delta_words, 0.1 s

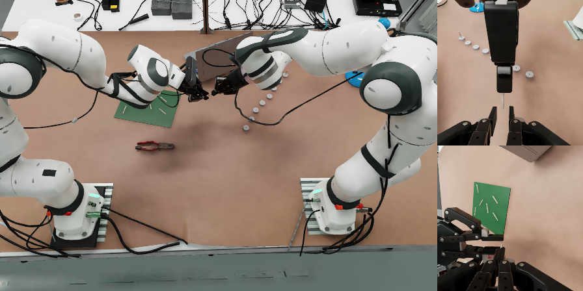R -2 887 640, -71 70 0, 70 71 1, 3. L -42 912 642, 71 71 1, 1 1 -100, 22. Camera 1076, 2 91 40, 100 -2 0

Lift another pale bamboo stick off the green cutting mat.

R right 63 up 11 away 21 tipnear 1 tipright 6 close 3 L left 53 up 11 tipaway 2 cw 6 tipleft 6 close 1
